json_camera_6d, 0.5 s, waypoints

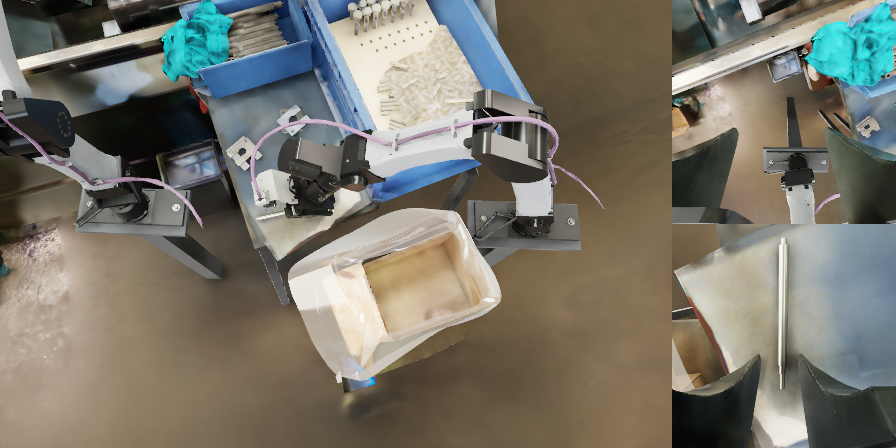R -63 -34 1051, -53 35 77, -25 -93 26, 37. L -451 -375 843, 1 -22 97, 100 3 -1, 87. Camera 1024, 0 -26 -97
{"right": {"position": [-0.063, -0.034, 1.051], "rotation": [-0.809, 0.052, -0.586, -0.246, -0.935, 0.256], "gripper": 0.037}, "left": {"position": [-0.451, -0.375, 0.843], "rotation": [0.032, -0.974, -0.225, 0.999, 0.034, -0.007], "gripper": 0.087}}

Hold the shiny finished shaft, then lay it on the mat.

{"right": {"position": [-0.067, -0.035, 1.052], "rotation": [-0.812, 0.043, -0.583, -0.229, -0.941, 0.250], "gripper": 0.037}, "left": {"position": [-0.452, -0.375, 0.843], "rotation": [0.032, -0.974, -0.225, 0.999, 0.034, -0.006], "gripper": 0.087}}
